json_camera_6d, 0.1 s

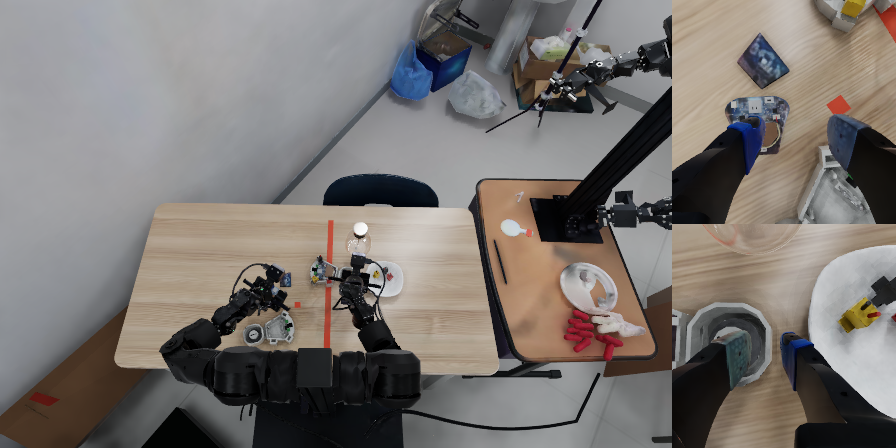R 69 166 1332, 13 -17 98, 98 17 -10, 18. L -181 208 1256, 30 0 96, 84 47 -26, 40. Camera 1291, 1 -49 -87
{"right": {"position": [0.069, 0.166, 1.332], "rotation": [0.145, -0.972, -0.185, 0.981, 0.166, -0.103], "gripper": 0.018}, "left": {"position": [-0.181, 0.208, 1.256], "rotation": [0.452, -0.881, -0.142, 0.841, 0.473, -0.260], "gripper": 0.040}}

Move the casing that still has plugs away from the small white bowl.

{"right": {"position": [0.069, 0.167, 1.334], "rotation": [0.146, -0.972, -0.183, 0.981, 0.166, -0.099], "gripper": 0.017}, "left": {"position": [-0.181, 0.209, 1.256], "rotation": [0.451, -0.881, -0.141, 0.841, 0.473, -0.262], "gripper": 0.040}}
